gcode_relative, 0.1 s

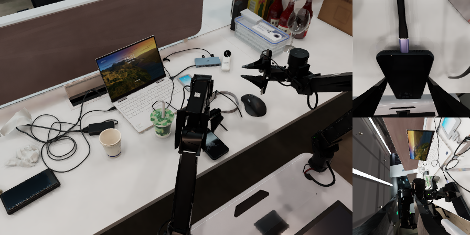R 347 -214 237, 70 72 -7, -20 10 -98, 34. L 322 -31 24, -16 -4 -99, 3 -100 3, 80. Camera -248 477 929, 57 -38 -73, -55 -83 0

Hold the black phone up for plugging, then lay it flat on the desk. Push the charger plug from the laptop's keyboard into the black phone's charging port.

T1 G91 G1 X0.0 Y0.0 Z0.0 A0.0 B0.0 C0.0 S34.2
T2 G91 G1 X-0.1 Y0.0 Z-1.7 A0.0 B0.0 C0.0 S39.9
